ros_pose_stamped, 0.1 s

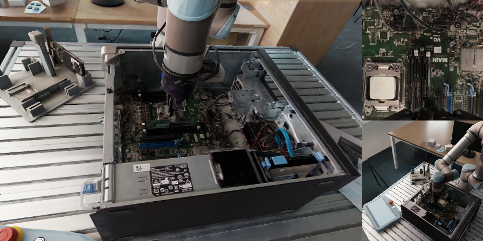R 413 -67 74, 0 0 -100, 100 0 0, 2. Camera 766 -171 493, -63 22 -75, 19 97 13
pose: {position: {x: 0.4130, y: -0.0666, z: 0.0743}, orientation: {x: 0.708, y: 0.706, z: 0.001, w: 0.001}}
gripper: {position: 0.0019}

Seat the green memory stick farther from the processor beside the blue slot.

pose: {position: {x: 0.4126, y: -0.0660, z: 0.0681}, orientation: {x: 0.708, y: 0.706, z: 0.000, w: 0.001}}
gripper: {position: 0.0000}
